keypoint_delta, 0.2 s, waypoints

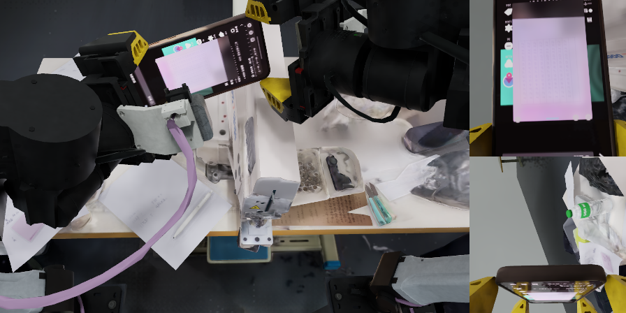R 39 260 306, -66 41 63, 25 91 -33, 82. L -91 286 274, 33 23 92, 25 92 -32, 83. Camera 706, 2 85 52, 100 -2 0

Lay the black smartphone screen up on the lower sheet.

R499500499498489505505511498 L500501500501486503507514495
